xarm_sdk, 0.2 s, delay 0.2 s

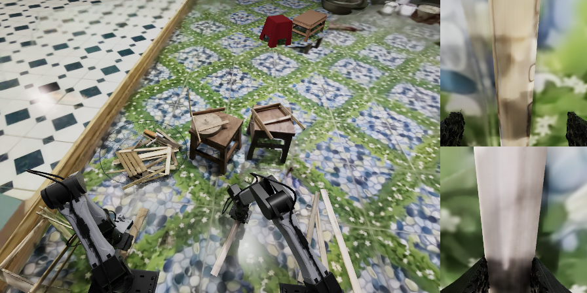R 347 -86 -242, 2 0 -100, -38 -93 -1, 31. L 170 459 -219, 0 1 -100, -13 -99 -1, 77. Camera -87 15 843, 65 2 -76, 8 -100 3
right.set_servo_cartesian([347.5, -85.8, -241.6, -179.5, -0.8, -22.1])
right.set_gripper_position(282)
left.set_servo_cartesian([169.6, 459.4, -218.8, -179.7, -0.1, -7.3])
left.set_gripper_position(692)

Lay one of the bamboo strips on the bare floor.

right.set_servo_cartesian([330.7, -54.2, -255.6, -180.0, -0.2, -23.2])
right.set_gripper_position(163)
left.set_servo_cartesian([169.7, 459.3, -218.7, -179.7, -0.2, -7.3])
left.set_gripper_position(684)
